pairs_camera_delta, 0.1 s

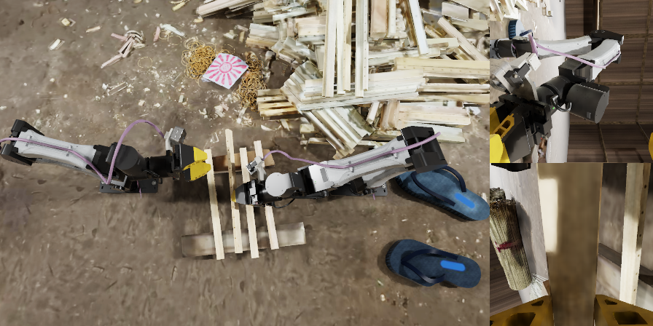R -22 103 858, -87 22 45, 49 21 84, 23. L -103 -2 758, 99 -11 5, 2 -29 -96, 92. Camera 1031, 0 -28 -96

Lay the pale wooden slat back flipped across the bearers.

R: position x=-2 y=-9 z=-49 rotation rx=-1.5 ry=-18.2 rz=+3.9 grip=-11 | L: position x=+16 y=+6 z=+21 rotation rx=+0.1 ry=-0.4 rz=+0.4 grip=+1
